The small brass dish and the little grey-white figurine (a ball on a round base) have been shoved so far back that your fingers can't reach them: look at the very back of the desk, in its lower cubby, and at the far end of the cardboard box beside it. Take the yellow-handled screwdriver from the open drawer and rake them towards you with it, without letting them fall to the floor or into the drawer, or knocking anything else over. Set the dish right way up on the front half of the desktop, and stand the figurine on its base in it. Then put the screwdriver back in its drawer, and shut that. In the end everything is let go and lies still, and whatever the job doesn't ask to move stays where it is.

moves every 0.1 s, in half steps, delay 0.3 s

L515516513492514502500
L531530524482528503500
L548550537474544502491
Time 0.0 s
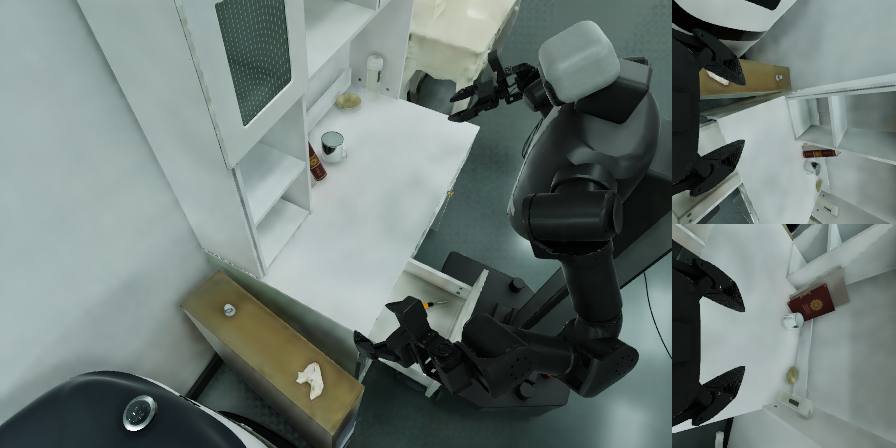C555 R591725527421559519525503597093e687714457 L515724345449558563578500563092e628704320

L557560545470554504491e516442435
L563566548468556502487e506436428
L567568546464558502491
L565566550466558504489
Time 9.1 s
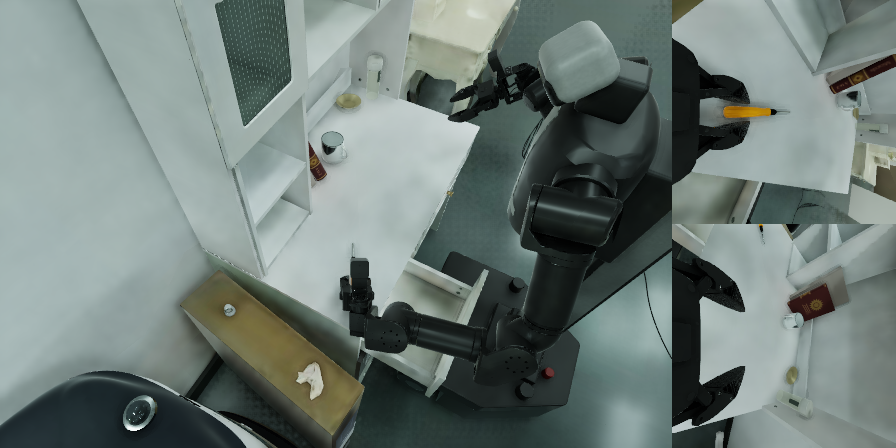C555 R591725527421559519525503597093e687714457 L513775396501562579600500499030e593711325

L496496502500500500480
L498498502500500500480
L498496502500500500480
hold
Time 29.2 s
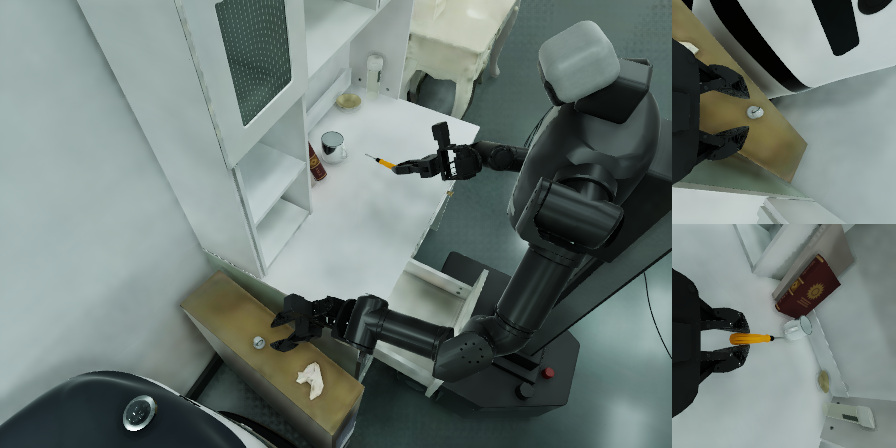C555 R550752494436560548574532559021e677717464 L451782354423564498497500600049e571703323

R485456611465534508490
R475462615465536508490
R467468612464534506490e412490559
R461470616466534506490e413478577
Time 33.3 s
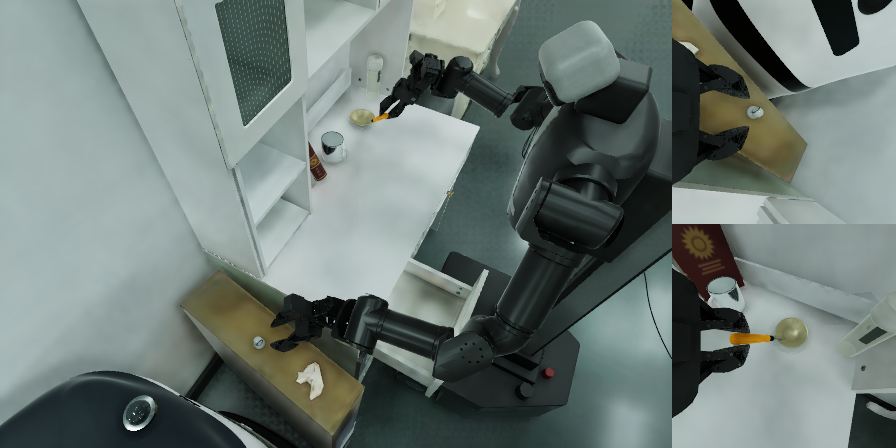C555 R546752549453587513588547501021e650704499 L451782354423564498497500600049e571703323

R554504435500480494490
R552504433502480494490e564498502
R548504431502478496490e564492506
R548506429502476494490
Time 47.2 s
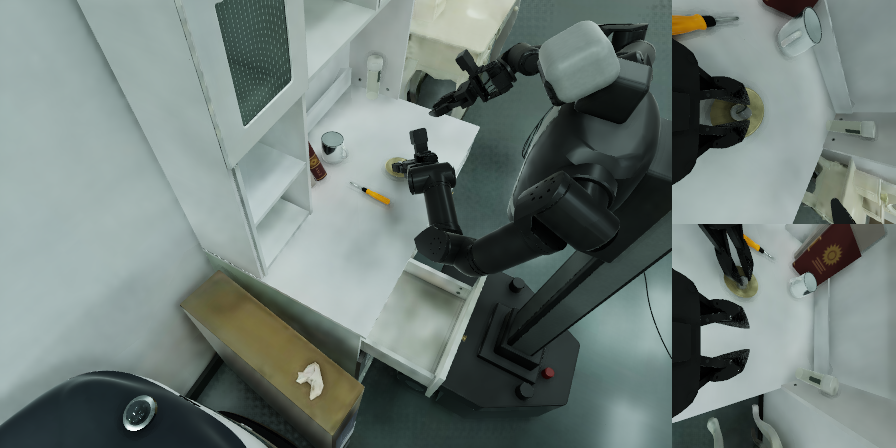C555 R585738543440573533548500588038e704664515 L557770508477564573596500529032e574710379

L481468453490474493500e501504486
L463474450486462491500
L457484445485454487500
L457484447485450483500
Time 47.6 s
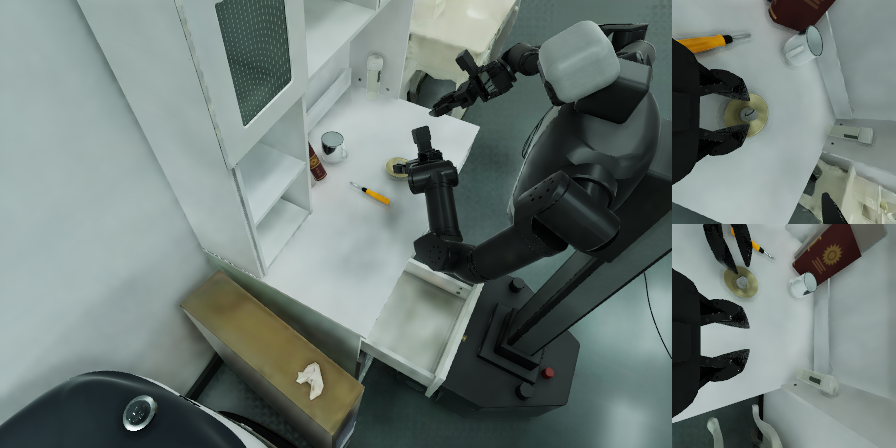C555 R585738543440573533548500588038e704664515 L557764501474567569593499536041e573711375

L457486445483450483500
L457494445485454485505e499494518
L453502443485458487505
L455522443490476493500
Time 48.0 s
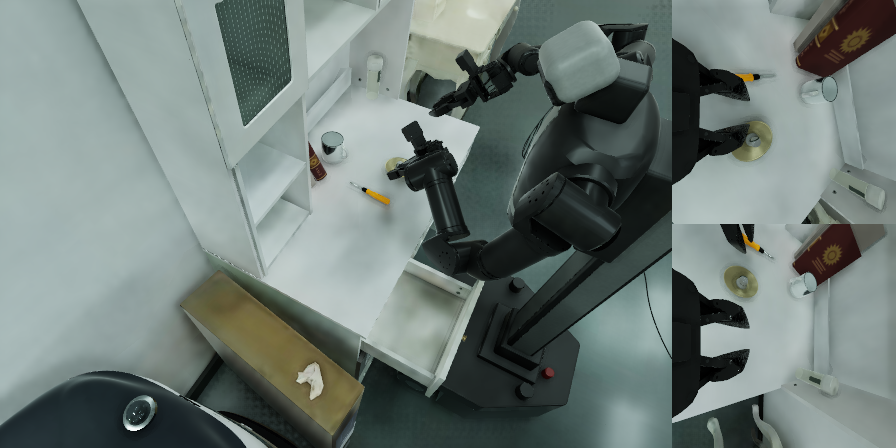C555 R585738543440573533548500588038e704664515 L547760489459577548575499566041e580713378

L465538452498492498500
L480532465e476502463
L495512488e481498483
hold
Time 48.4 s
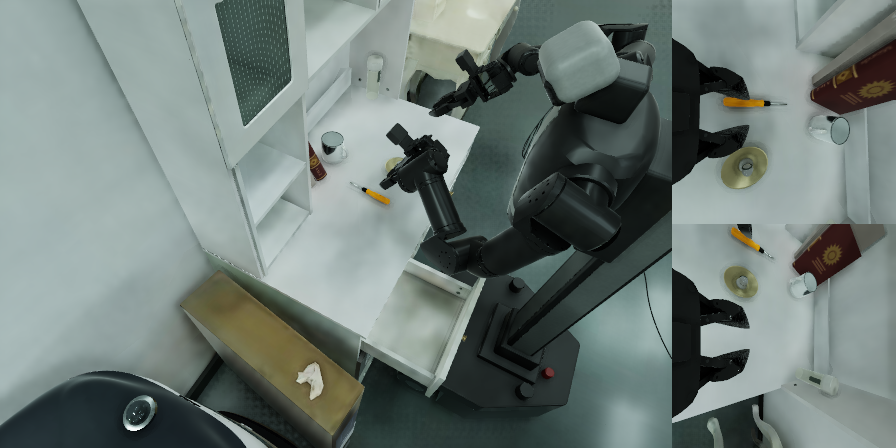C555 R585738543440573533548500588038e704664515 L538763477456584532558500581045e579712378

hold
hold
hold
L496526498
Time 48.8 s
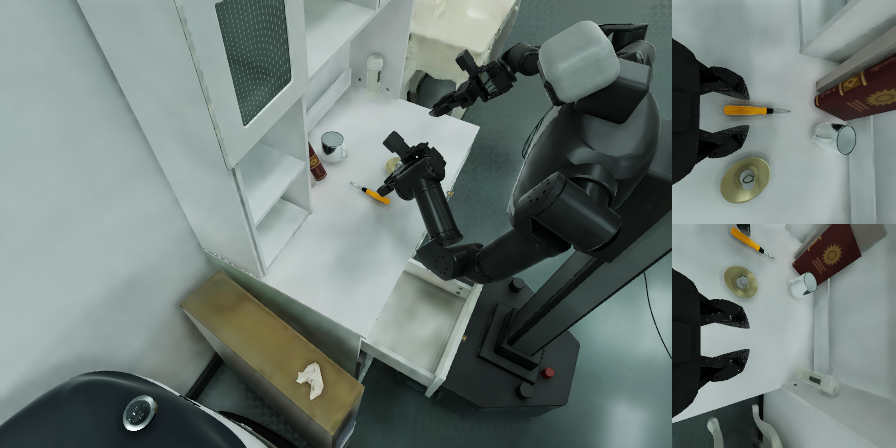C555 R585738543440573533548500588038e704664515 L537765475456584532558500582045e576712375

L492550500
L494560496
L496554498e480494493
L498530498500502500460e480494493
L496510496498502502460
L500500500500502500463
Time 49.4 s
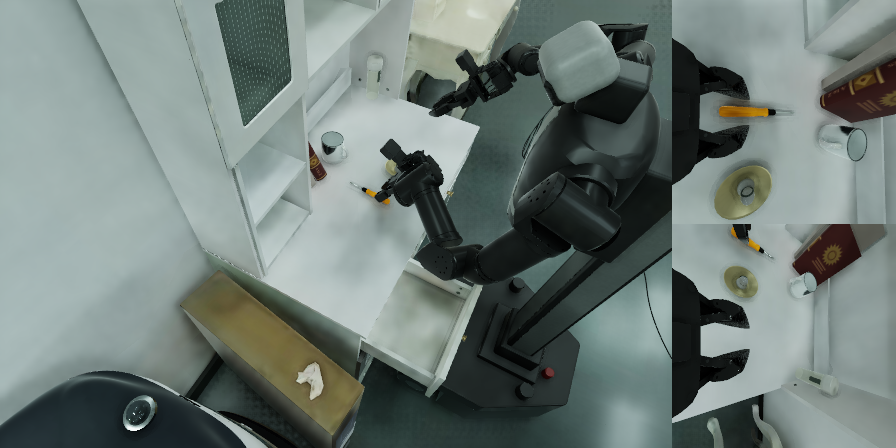C555 R585738543440573533548500588038e704664515 L536774475456584532557499582045e576712374

L504498502500502500481
L502500502500500500481
L502500502500500500481
hold
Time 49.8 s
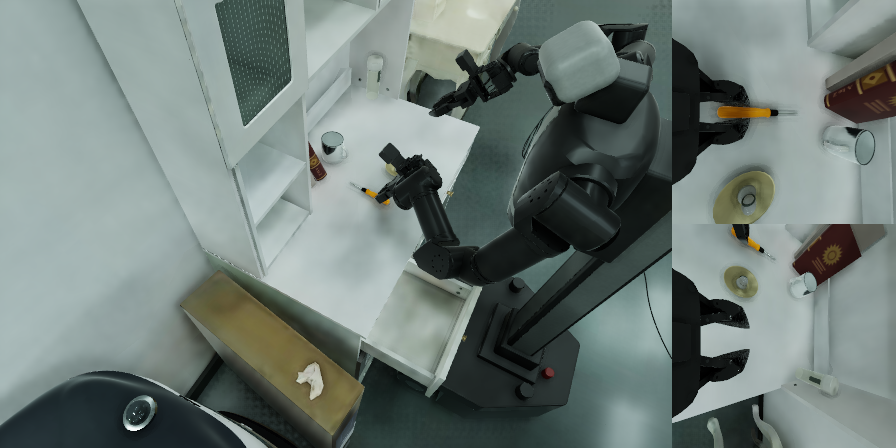C555 R585738543440573533548500588038e704664515 L535776475455584532558500581020e574712373

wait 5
L503466490
L503434482
L506424462502508500490
L512432441502518500490
L517466409502530502490e467492388
L522490391502540502490e464480362
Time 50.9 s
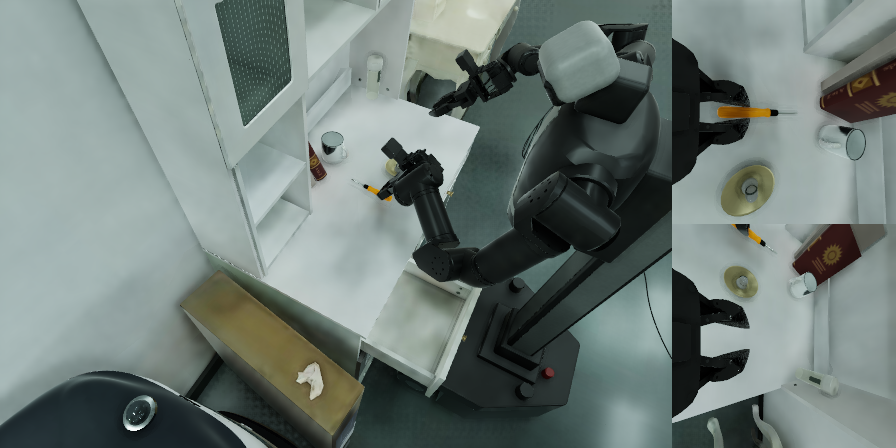C555 R585738543440573533548500588038e704664515 L537768472456584532559500580020e573712370

L529508376498544502490
L529504378500542502490
L527502375500544502490
L529504376498544502490
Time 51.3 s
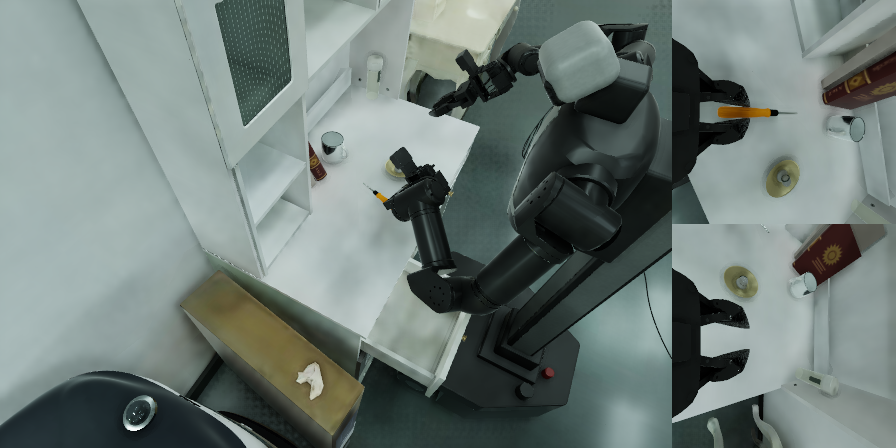C555 R585738543440573533548500588038e704664515 L542762454466584543577499563020e567708348

L529504376498544504490
L535504376498544502490
L538506372498544500490
L540508372498544500490e499350416
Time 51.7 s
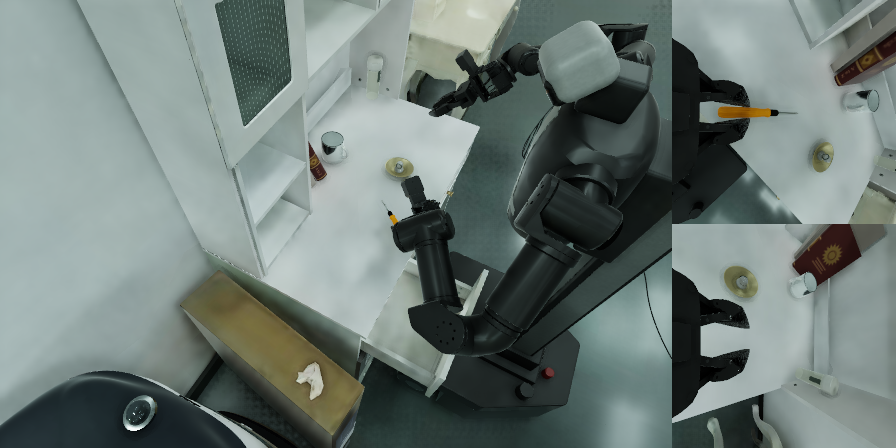C555 R585738543440573533548500588038e704664515 L549762428483582554595499531020e562689317

L540512368496544502490e497350444
L542512372496544500490
L537530382494538498490
L528544391494532500490
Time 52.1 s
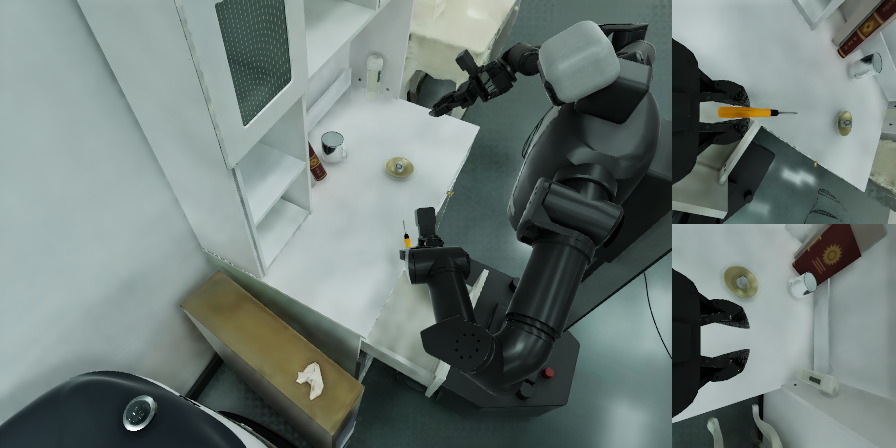C555 R585738543440573533548500588038e704664515 L556763405500581558600501498020e560663299

L525562417496524500490
L520578433496516498490
L516596461498508496490
L509610477
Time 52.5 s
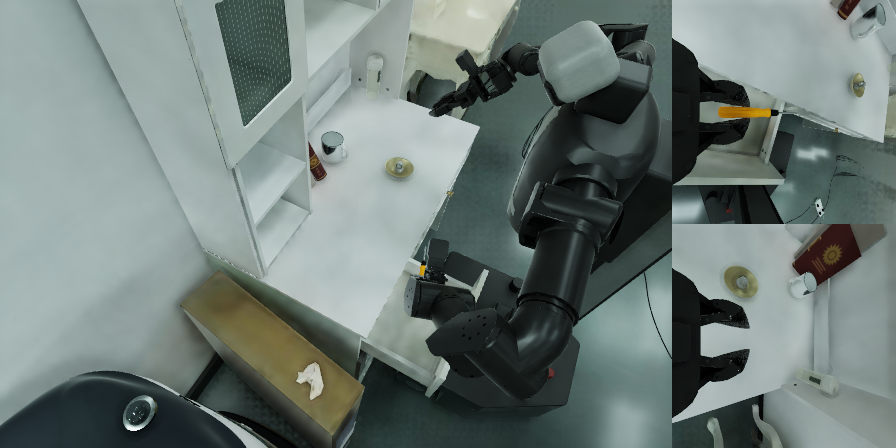C555 R585738543440573533548500588038e704664515 L561768387513582556597501475020e560649296

L509616488
L509620490
L506624492e559616523
L504622494e562614536
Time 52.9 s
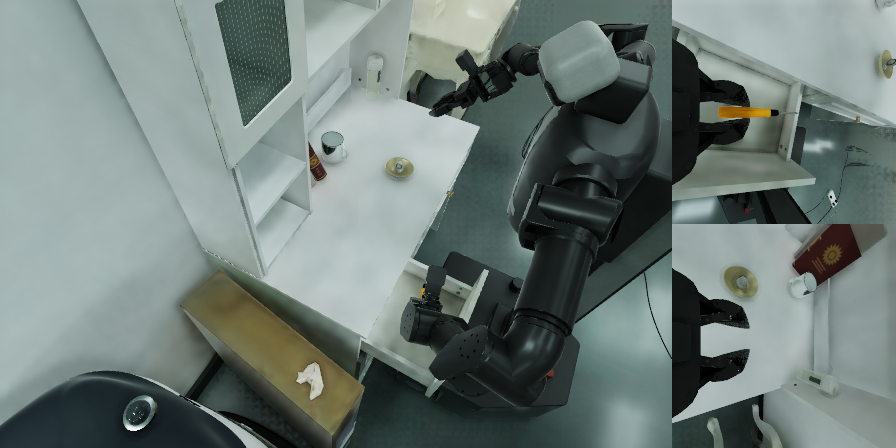C555 R585738543440573533548500588038e704664515 L564788379517583554595501469020e565663297

L502606494
L500594494
L496562500
L498538500
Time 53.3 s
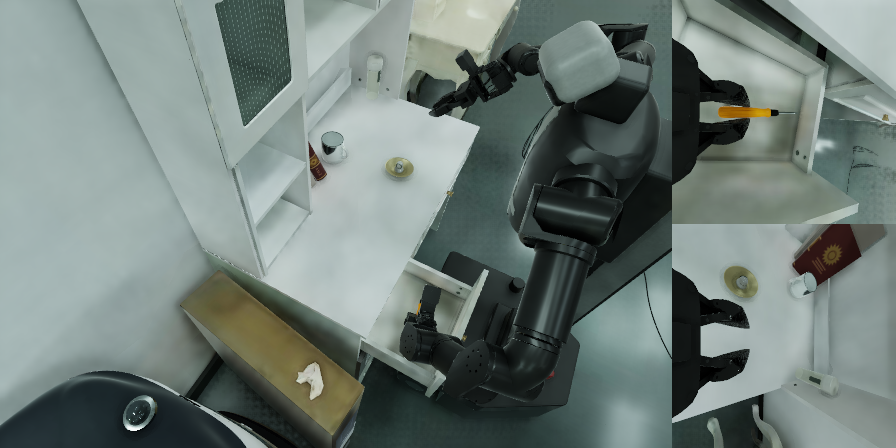C555 R585738543440573533548500588038e704664515 L565813378518582554595500469020e574685302

L498516500
L498506500
hold
hold
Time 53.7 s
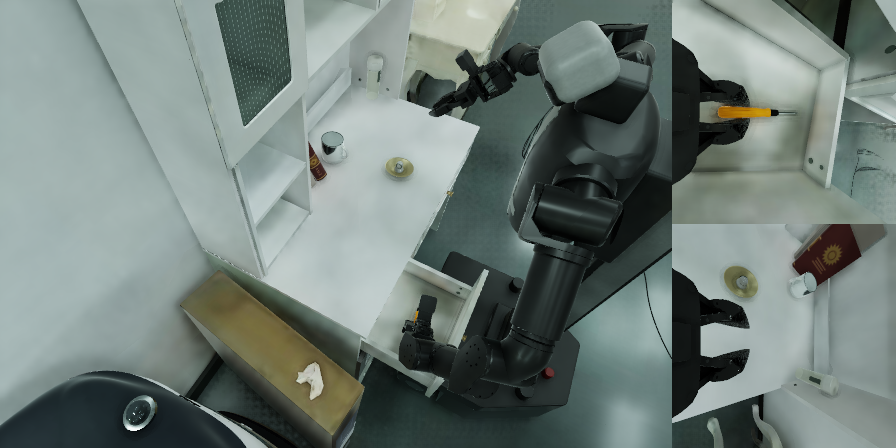C555 R585738543440573533548500588038e704664515 L565824377517582554595500470020e578695308

hold
hold
L500500498500502500514
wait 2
L500498502500500500495
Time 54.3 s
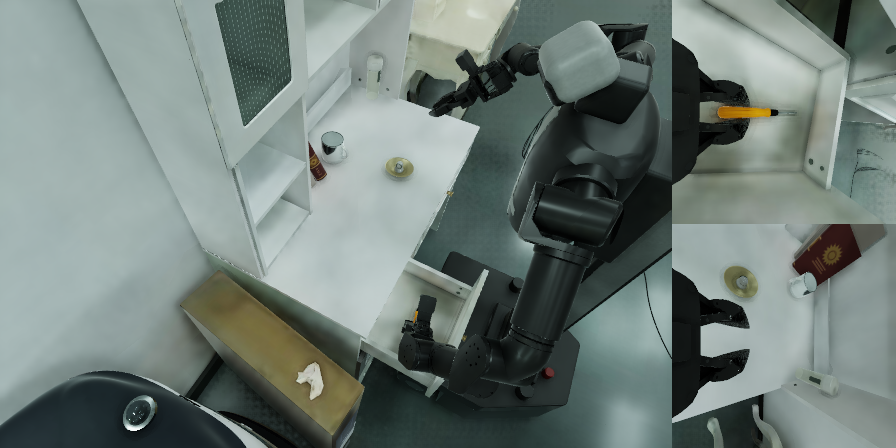C555 R585738543440573533548500588038e704664515 L565825377518582554595500469020e578696309

L500498502500500500491
L500498502500500500493
hold
hold
